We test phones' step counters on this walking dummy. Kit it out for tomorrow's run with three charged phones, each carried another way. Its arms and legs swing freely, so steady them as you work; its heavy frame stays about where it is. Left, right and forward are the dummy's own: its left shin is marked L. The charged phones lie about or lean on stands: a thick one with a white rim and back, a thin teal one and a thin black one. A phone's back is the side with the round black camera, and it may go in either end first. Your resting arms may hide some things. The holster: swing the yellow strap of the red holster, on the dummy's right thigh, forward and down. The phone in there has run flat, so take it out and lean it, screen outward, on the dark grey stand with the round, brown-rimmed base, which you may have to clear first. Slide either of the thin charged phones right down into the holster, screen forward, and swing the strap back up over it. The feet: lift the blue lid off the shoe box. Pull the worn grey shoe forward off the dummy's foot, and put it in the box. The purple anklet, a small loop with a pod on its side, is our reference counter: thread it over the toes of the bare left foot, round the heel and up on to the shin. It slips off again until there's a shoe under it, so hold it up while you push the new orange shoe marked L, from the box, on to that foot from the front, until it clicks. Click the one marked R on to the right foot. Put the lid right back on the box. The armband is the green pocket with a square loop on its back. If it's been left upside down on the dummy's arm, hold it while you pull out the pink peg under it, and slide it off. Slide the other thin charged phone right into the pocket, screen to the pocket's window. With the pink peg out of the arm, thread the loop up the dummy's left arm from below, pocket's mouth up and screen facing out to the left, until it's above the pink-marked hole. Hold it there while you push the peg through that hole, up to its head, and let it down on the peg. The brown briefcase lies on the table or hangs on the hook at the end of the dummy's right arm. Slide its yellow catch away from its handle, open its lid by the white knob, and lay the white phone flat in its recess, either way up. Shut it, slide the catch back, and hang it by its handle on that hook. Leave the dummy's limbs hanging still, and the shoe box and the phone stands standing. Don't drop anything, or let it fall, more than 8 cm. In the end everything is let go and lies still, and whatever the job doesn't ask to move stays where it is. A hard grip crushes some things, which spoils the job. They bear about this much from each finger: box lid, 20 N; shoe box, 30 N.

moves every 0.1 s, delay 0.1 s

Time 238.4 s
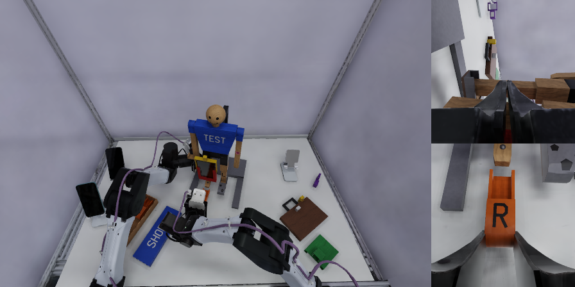C545 R480694352520535592598498480031 L492673392596509526511401494000

R501498506 L498513493494501502500
R502496509 L498513493494501502500
R503493512 L498512493494501502500
R502492512502500500490 L499511494495501501500
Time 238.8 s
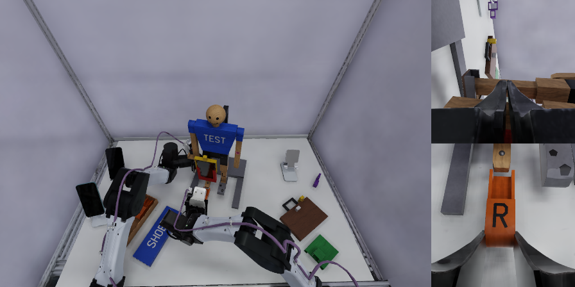C545 R481693353520536591598498479031 L492674391596510526512401496000

R502491512 L499508495497501501500
R503494511 L500505496
R503496510502500499490 L500503498
R502497510
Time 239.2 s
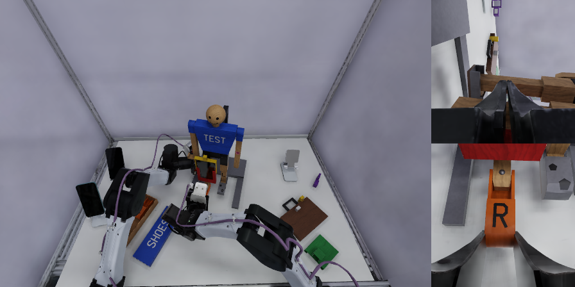C545 R481691357520535592598499479031 L492676390596512526513401500000

R502497510
R501497508
R502496508
R502496508503500500490
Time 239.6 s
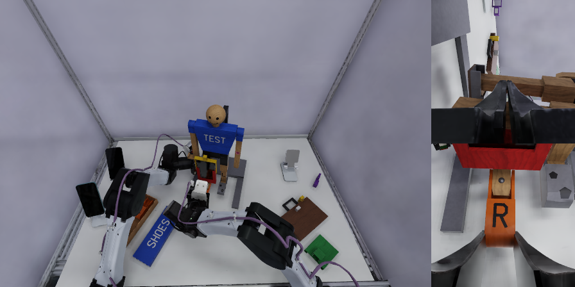C545 R482691359520535592598499480031 L492676390596512525513401500000

R501496507
R501496507503500500490
R501497507503500500490
R501497506503501500490
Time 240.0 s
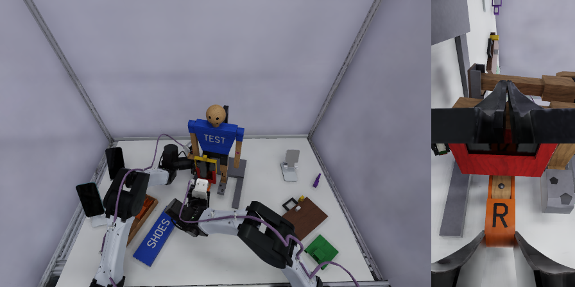C545 R482691361519534592598498480031 L492676390596512525513401499000

R501497505503501500490
R500497503
R500497502
R500497502
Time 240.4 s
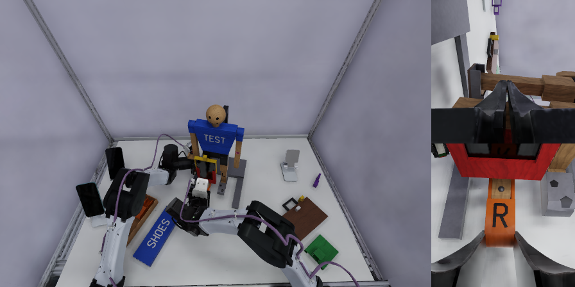C545 R482691362519534592598498480031 L492676390596512525513401499000

R500497502503501501490
R500497502503501501490
R500497502
R500497502
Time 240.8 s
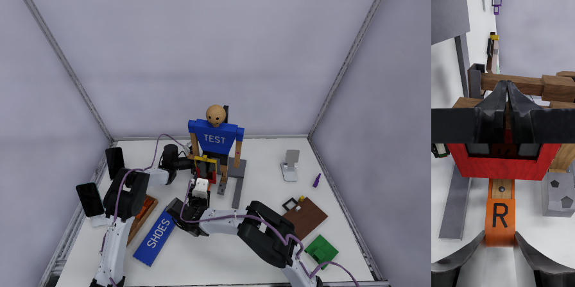C545 R482691362519533592598498481031 L492676390596512525513401499000

R500496502
R500496502
R500497501
R500497501
R501497503
R502497505 L500500500
R502497508502501500490 L500500499499500500500
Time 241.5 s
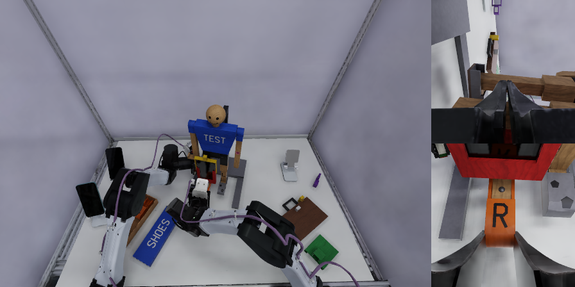C545 R482691362519533593598498481031 L492676390596512525513401499000

R503497510
R503497511503501500490
R503497513503502500490
R503498512503501500490 L499501498
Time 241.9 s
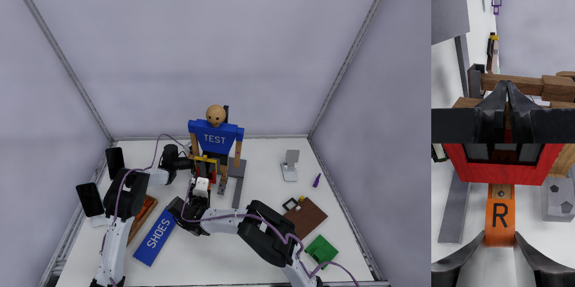C545 R483691363519532593598498481031 L492676390596512525513401499000

R503498511 L499501498498500500500
R503498511502502500490 L499501497
R502498511 L499501496497500500500
R502498510 L500501496497500500500
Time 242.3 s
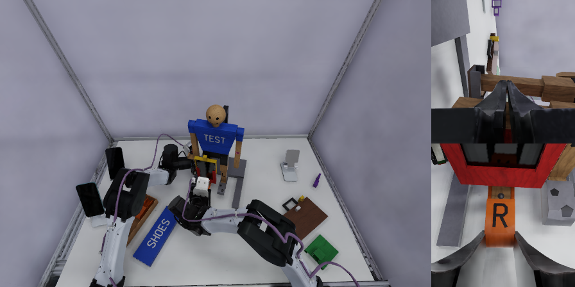C545 R483691364518531593598498481031 L492676390596512525513401499000

R502498510 L500502496497501500500
R502497510 L499502496
R502497510 L499502497
R502497510 L499501496
R501497508 L500501495
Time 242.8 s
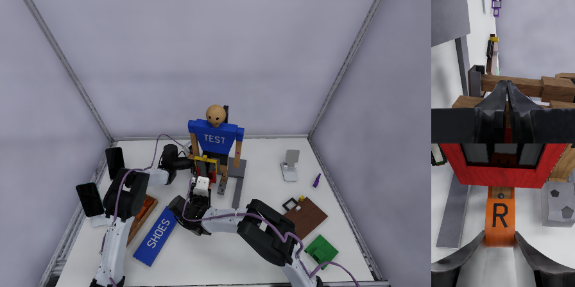C545 R483691365519531593598498481031 L491676391596512526513401500000

R501497505 L500501496
L501499497
R499498499 L501499497
R500498499 L501499497
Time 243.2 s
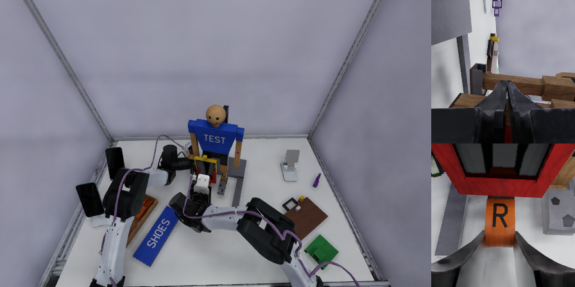C545 R484691367519531593598498480031 L491677390596512526513401501000

R500498499 L501499497
L501499498
L501499498
L501498498
L501498499
L501498499
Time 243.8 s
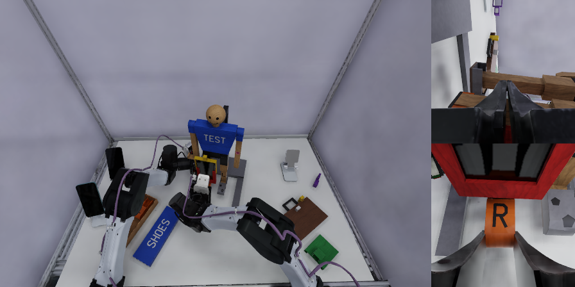C545 R484691367519531593598498480031 L491677390596513526513401502000

L501498499
L501498499
R501499501 L500499496498500501500
R502499503501501500490 L499500493496500502500
R503499507 L498501489493500502500
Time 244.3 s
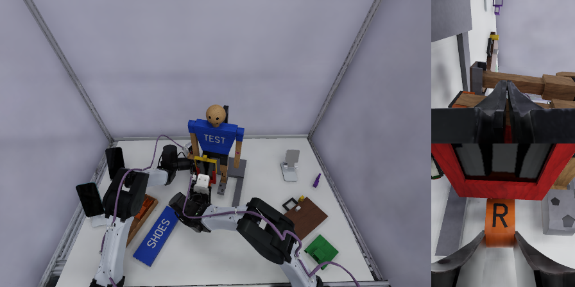C545 R484690367520531593598498480031 L490677389596513525513401503000

R504500510502501500490 L498502488492500502500
R505501511 L499501489492500502500
R506503513 L499501490492500502500
R506503514 L499502488492501502500
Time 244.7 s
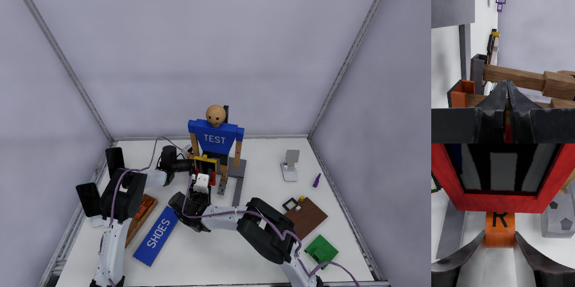C545 R484689368521529593598497479031 L490677387595517526515402509000

R507503515502500502490 L499502486492502501500
R507502515502501503490 L501502486493504500500
R507502514502501504490 L502502485493505500500
R506502513502501504490 L503503485494505499500
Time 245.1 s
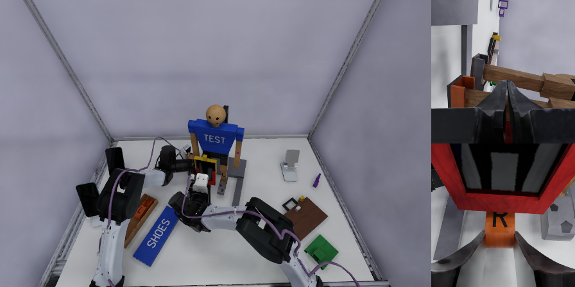C545 R484690368521528594598495480031 L488677388594519529516402512000

R506502513502501504490 L504503485494505499500
R505502511501501505490 L505502490498506498500
R504502510500501505490 L506501493501506498500
R504502508500501505490 L507501496503506497500
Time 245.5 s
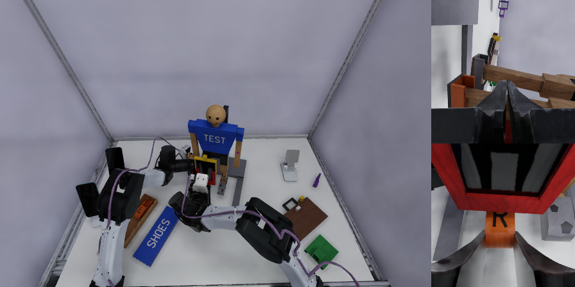C545 R484690369521528594598494480031 L488677388594520529517402512000

R504502508500501505490 L507501496503506497500
R503502507499501505490 L508500499505506497500
R502502506498501505490 L509499502507506496500
R502502505497501505490 L509498505509506496500
R501502504497500504490 L509499507510505495500
R501502504497500504490 L509502508508504496500
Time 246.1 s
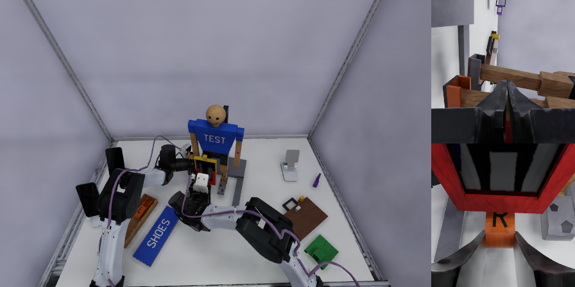C545 R484690369521529593598496479031 L489675388595517527515402508000

R501502504497500503490 L507505508506502497500
R501502504497499503490 L507506508504500498500
R501502504497499503490 L506507508503499499500
R501502504498499503490 L506508509503498499500
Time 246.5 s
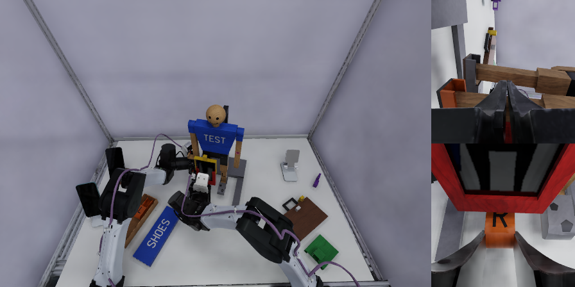C545 R484690368522529593598497478031 L489674387596514524513401504000

R501502504498499503490 L506508509503498499500
R501502503498499502490 L505508508
L503508506
L501506505
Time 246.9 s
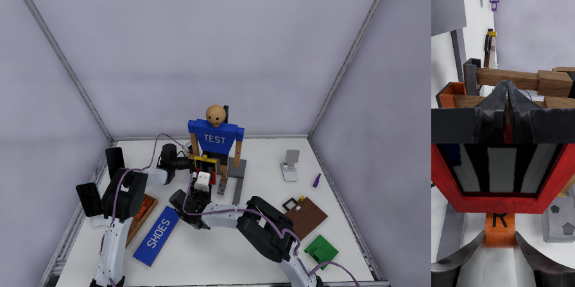C545 R484690370521530593598499478031 L491675389597512523512401500000

L500504504
L499503504
L499503504
L499502503
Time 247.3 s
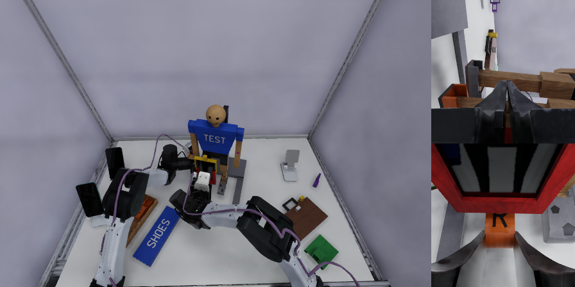C545 R484690370521531593598499478031 L491675389596512524512401501000

L499502503
L498501502
L498501502
L498501502
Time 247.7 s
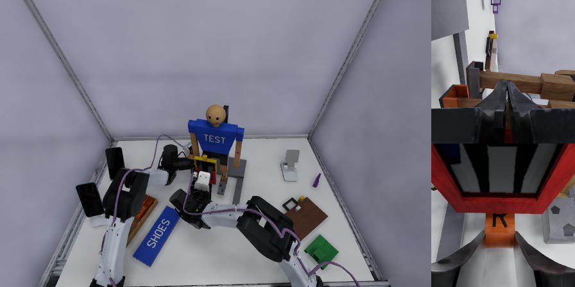C545 R484690370521531593598499478031 L491676389596512525512401501000

L498501502
R499501498 L498501501
R499501498 L498501501
R499501498 L498501501
R499501498 L498501501
R499501498 L498501501
R499501498
hold
R500501498499499500515
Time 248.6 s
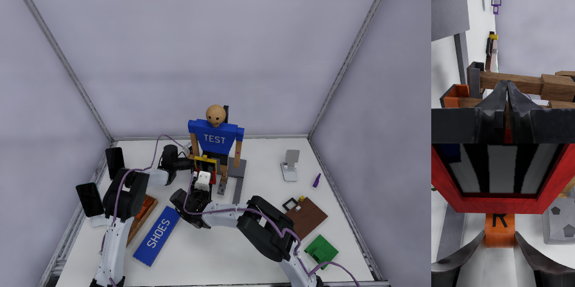C545 R484690370521531593598499478031 L491676389596512525512401501000

R500501498499500500515
R500501498499500500514
R498505496
R496511495498498498500
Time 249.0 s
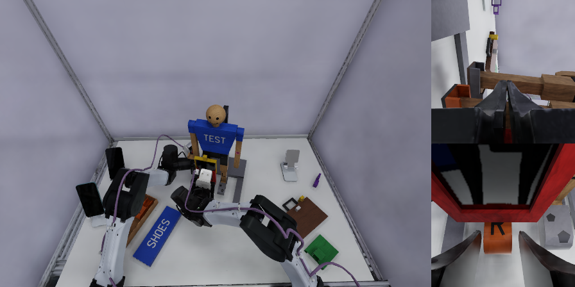C545 R485687371521531593597501477044 L491676389596512525513401501000

R496511495498498498500
R496510496
R494506483
R491502470
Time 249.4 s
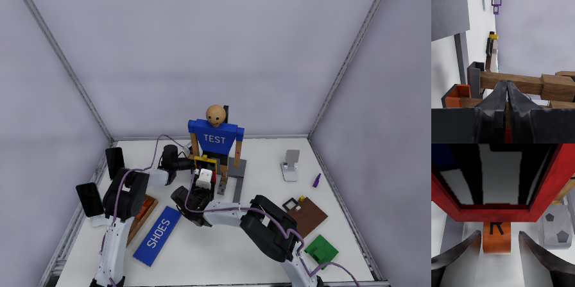C545 R485687371521531593597500477044 L491676389596512525513401501000

R491501468
R503494470499498506460
R518487476499498514460
R531483483499497521469 L501498505503500500500
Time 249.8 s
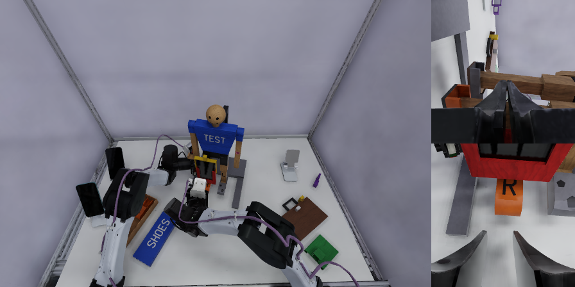C545 R482690360516535592599498483016 L491676389596512525513401501000

R528480490499495528500 L503496510506500499500
R520483497499493532500 L504494515508500498500
R515488500498492532500 L505491519510500497500
R510490502498490532500 L505488520512500497500
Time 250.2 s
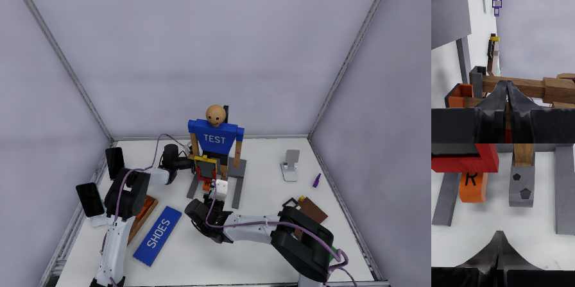C545 R494686355506541591598516486000 L492677391596512525512401499000

R506489503498489532500 L505485520514500496500
R504487505498489533500 L501483517515500496500
R501485506498488533500 L497483515515500496500
R498485508498488532500 L481485507512500497500
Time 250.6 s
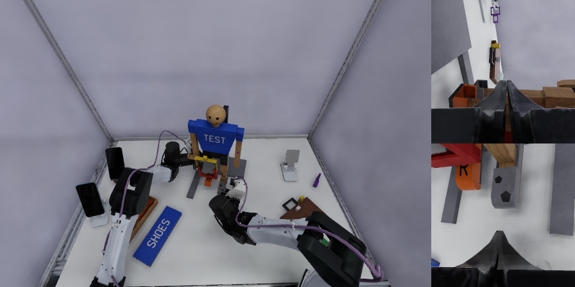C545 R500686356489546588591540491000 L493676396596508526511401491000

R496485508499487531500 L466486501509500497500
R492486506500489525500 L463488498507500498500
R492486504500489524500 L459480497508498498500
R492483504501489524500 L461463496511498498500
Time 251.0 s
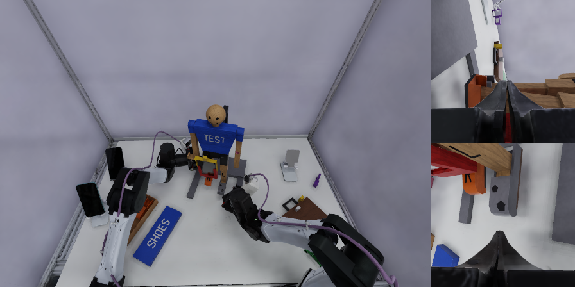C545 R503685358473546584580559494000 L486678397596507528510401489000

R495483505501490523500 L468451495515498497500
R498482506501491523500 L467438497518497497500
R496481505502490523500 L467435499519496497500
R496481504502490523500 L465437499518495497500
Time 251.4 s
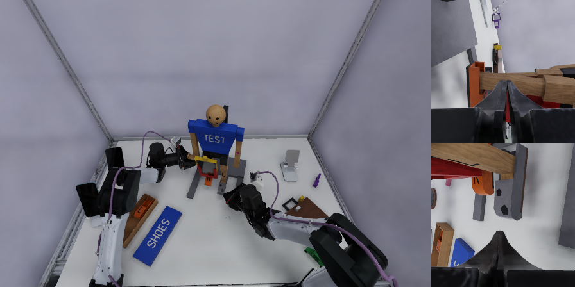C545 R504684360460544581569572495000 L476673397594505532510402485000

R495484502502492518500 L473450498515496498500
R495485502502492518500 L473453498514495498500
R497488502501491518500 L473453497513495498500
R501490504501491519500 L468448497514494498500
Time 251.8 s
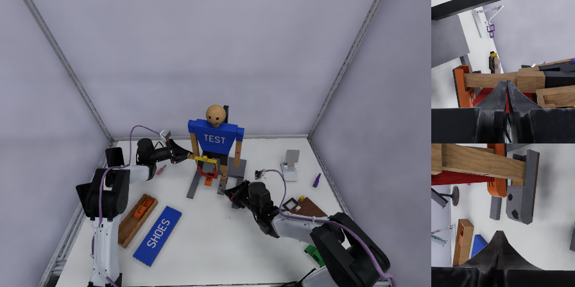C545 R504680361450537578557582497000 L468663398592500538510403476000

R501494503500493515500 L473452498513495498500
R498494501500492516500 L471448498514494498500
R497492500501491517500 L471448497513494498500
R501492502501491519500 L468447496513493498500
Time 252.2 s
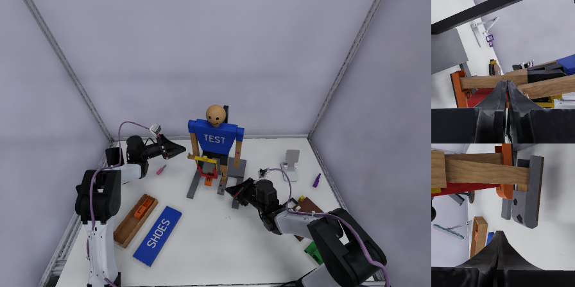C545 R505678363442532575546589497000 L460654399590497543511406469000

R502494501501493515500 L474453496511495498500
R501491500501492516500 L472452496511494498500
R499488500502491517500 L472451495511493498500
R502488502501491519500 L468447495512492498500
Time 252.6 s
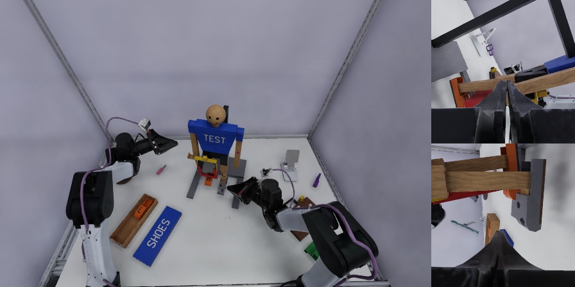C545 R507678365435526572533594496000 L452646400587493548513408463000

R501490501502492515500 L473452495511493499500
R493488507503492515500 L472451491514490501500
R485485514504492515500 L472452488516486504500
R479487523505493513500 L482465482516482508500
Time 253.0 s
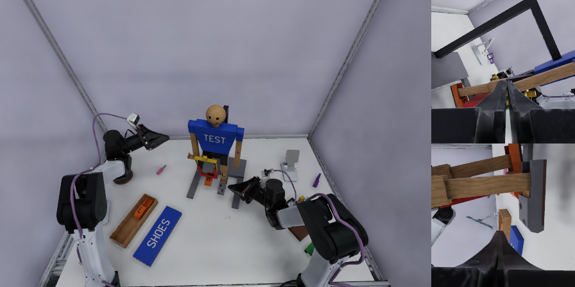C545 R507678366430521568521597492000 L444637399584489553516411457000

R477487528506495509500 L490476480516479512500
R483485524509496506500 L505496479513480515500
R491486521510497503500 L514513482509481516500
R497489515510497502500 L519521486506484515500
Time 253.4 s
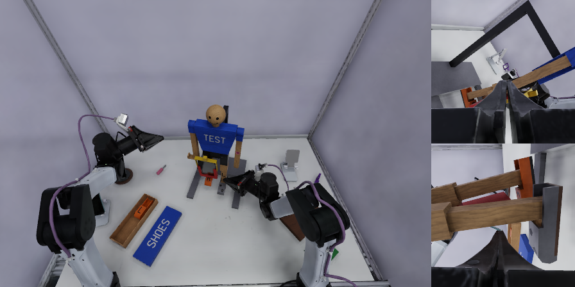C545 R502677375427515566515599494000 L442633392576491565533420450000

R499493509508497501500 L522526487504485514500
R499494505507497501500 L520525488504484514500
R500494503507498501500 L519524486505484515500
R500494503507498501500 L512511490505487511500
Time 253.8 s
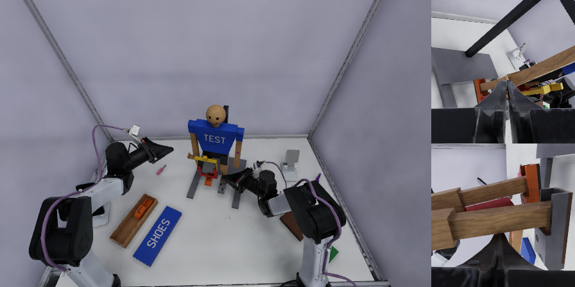C545 R501676377426513566514599496000 L452644386570502572549426454000

R500494503507498501500 L511510491506487511500
R501494503507498501500 L511512491506486511500
R501495503506499501500 L516519486505485512500
R501494502505499500500 L514511488505489509500
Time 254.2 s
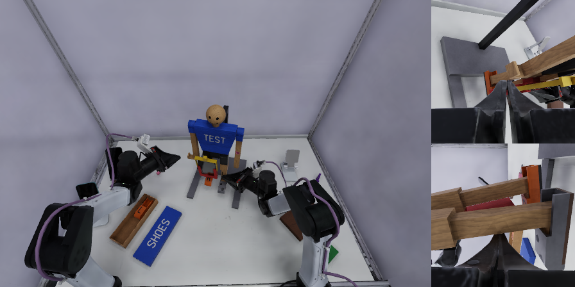C545 R501676377425511565513599498000 L458653382562509578562433459000

R500495501504500500500 L512508490506489510500
R499496500 L511508491507487510500
L514513487506485511500
L513507489506489508500
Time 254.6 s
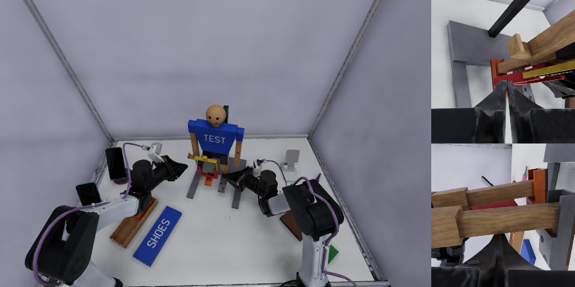C545 R501675377425508565513599503000 L466662377555517582572441464000

L512504491507488508540
L509503494509486508540
L513510491508484510537
L512506492507488507507
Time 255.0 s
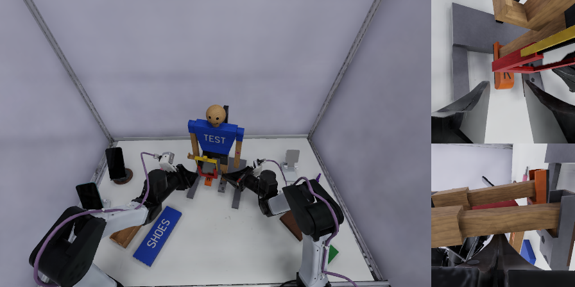C545 R501674378425508565513599503000 L473669372547523585581450469040

R499502499 L511510494507487507500
L508514495506485508500
L513520491506484509500
L512514491505488507500
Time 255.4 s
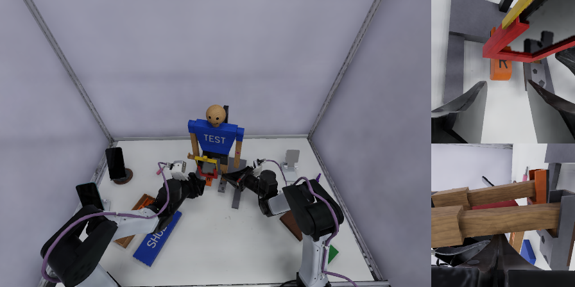C545 R501674378425508565513599503000 L480675368538526589588460474045

L511511493506488508500
L511508494508488509500
L516509493509488510500
L516501495508491506500
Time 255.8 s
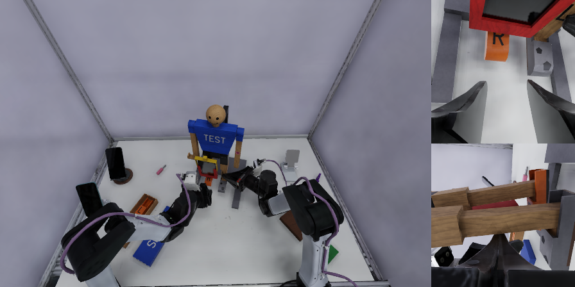C545 R501674378425508565513599503000 L486685362529531591594473479045

L515490500510493505500
L513483504511494504500
L515484503511495504500
L518488499509497505500
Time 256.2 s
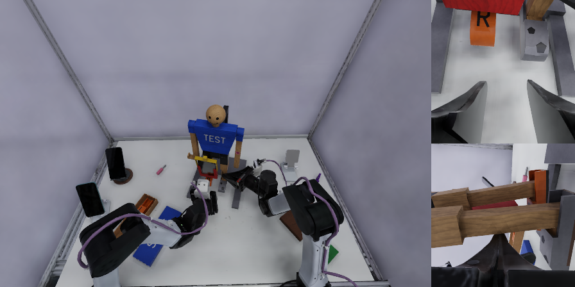C545 R501674378425508565513599503000 L491689359524530592597486480045

L513488499508498503500
L510486503507497501500
L508486504507497500500
L510486503507498500500
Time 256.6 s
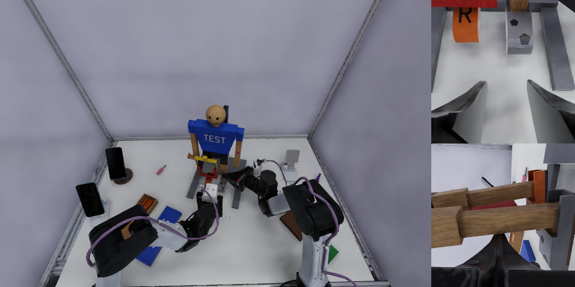C545 R502675378425508566513599502000 L495690357523529593597494478045

L511487501506499500500
L512487501506499500500
L512486502506498500500
L509487503506498498500
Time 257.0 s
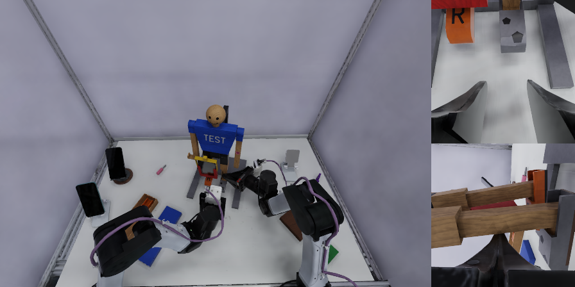C545 R502675378425508566513599502000 L497691356523528593597500476045

L506487503505497497500
L503487505504497496500
L503486505504497495500
L504486505504497495500
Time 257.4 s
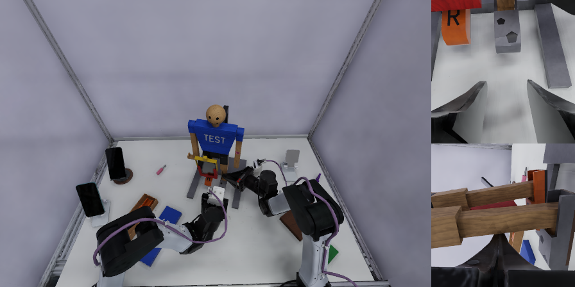C545 R502675378425508566513599502000 L498691356523527593597503476045

L504486505504497495500
L504488504503498495500
L503491503502499496500
L501496501
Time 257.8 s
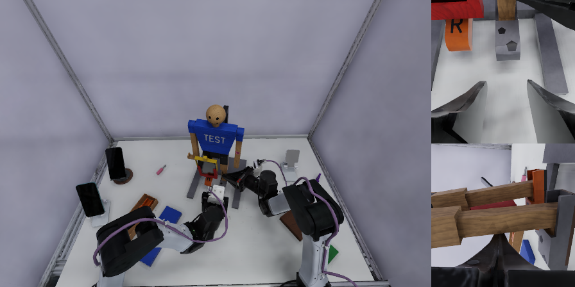C545 R502675378425508566513599502000 L498688357522524595597501477045

hold
hold
hold
hold
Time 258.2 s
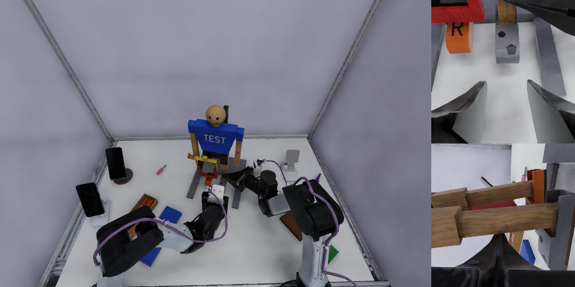C545 R502675378425508566513599502000 L499687357522523595597500478045

L504503509
L506505516501500500500
L508507521
L505509521
L501507519
L502503517
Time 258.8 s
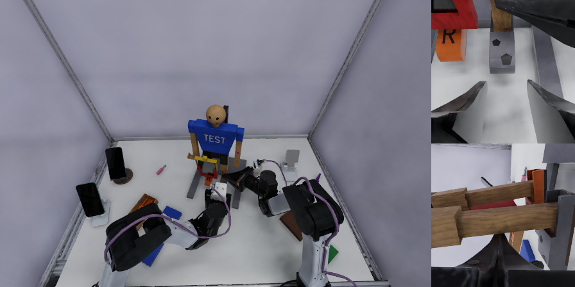C545 R502675378425508566513599502000 L501689362521522595598499479045

L503503514
L502503510500503501500
L501505510500503501500
L501505510
